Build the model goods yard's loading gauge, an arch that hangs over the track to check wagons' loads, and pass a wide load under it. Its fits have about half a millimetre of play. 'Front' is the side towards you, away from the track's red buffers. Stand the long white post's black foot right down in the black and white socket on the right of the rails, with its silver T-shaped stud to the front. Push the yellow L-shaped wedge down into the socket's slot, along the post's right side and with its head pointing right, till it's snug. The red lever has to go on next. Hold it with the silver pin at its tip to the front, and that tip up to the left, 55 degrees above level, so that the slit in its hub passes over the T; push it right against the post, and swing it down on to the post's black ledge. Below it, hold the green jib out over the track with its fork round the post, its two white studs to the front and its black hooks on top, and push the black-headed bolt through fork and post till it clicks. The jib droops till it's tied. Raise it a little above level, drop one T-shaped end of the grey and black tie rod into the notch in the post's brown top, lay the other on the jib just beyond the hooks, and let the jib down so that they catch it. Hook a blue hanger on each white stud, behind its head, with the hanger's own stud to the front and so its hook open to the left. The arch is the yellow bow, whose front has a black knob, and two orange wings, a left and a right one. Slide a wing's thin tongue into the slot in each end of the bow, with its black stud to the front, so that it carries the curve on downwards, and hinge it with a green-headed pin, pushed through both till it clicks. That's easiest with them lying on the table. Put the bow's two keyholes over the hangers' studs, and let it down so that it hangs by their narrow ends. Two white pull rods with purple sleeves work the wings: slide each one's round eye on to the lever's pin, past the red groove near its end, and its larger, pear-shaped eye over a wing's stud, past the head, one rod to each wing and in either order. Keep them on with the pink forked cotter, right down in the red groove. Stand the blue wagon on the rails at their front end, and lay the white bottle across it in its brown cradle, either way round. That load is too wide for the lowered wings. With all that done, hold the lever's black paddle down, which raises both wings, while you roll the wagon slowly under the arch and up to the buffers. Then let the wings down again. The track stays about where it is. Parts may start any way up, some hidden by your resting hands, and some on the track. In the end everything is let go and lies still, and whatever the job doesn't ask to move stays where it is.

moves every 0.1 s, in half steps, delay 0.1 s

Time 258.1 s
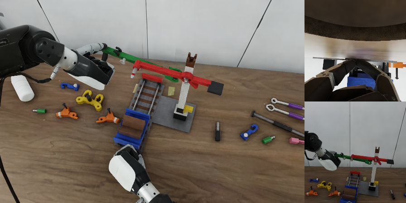C562 R485686304531545584405508531000e560669230 L468636363533507594500600493013e405576291

R520500527502506498500
R520500525502506498500
R520500527502508498500
R520500529502508498500
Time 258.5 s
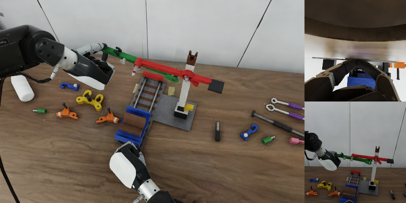C562 R486686306531545583405508531000e560669231 L468636363533507594500600493013e405576291

R520500525502506498500
R522500525502506498500
R522498527501508496500
R522500525501508496500
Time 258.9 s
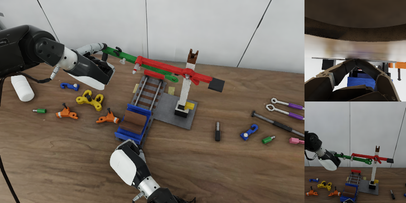C562 R486686308531546583405508531000e559669232 L468636363533507594500600493013e405576291

R521500521502506498500
R521498517502506498500
R518500516502506498500
R518500516502506498500
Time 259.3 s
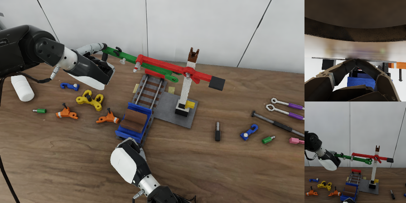C562 R486686309532546583406508532000e559669233 L468636363533507594500600493013e405576291

R518500516502506498500
R518500516502506498500
R518500516502506498500
R521500519502506498500
R524500525502506498500
R526498529502506498500
R529500530501506496500
R528500528501506496500
R528500528501506496500
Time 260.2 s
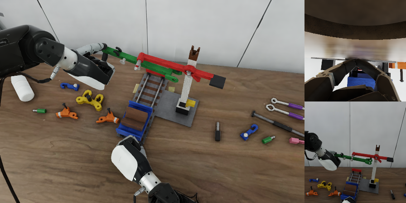C562 R487686311531546583405508531000e560668234 L468636363533507594500600493013e405576291

R530500528502506498500
R528500526502508498500
R530500526501508496500
R530500528501508496500
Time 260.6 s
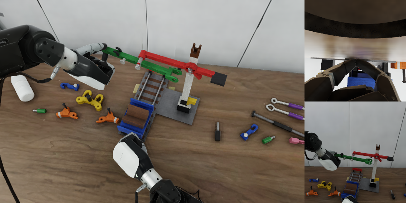C562 R488686313531546583405507531000e560667235 L468636363533507594500600493013e405576291

R530500526501506496500
R530500528503506495500
R531500530504506497500
R530500526502508498500
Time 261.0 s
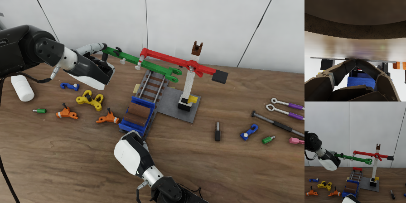C562 R489686315531546583405507531000e560667236 L468636363533507594500600493013e405576291

R530500526501508496500
R530500528501508496500
R528500526501506496500
R528500528502506498500
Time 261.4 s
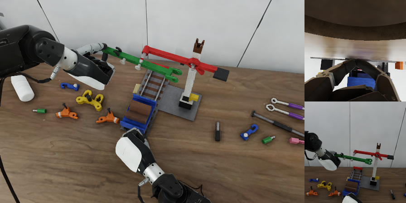C562 R489686317532546583405508532000e561666237 L468636363533507594500600493013e405576291

R528500528502506498500
R528500524501508496500
R528500526501508496500
R528500528502506498500
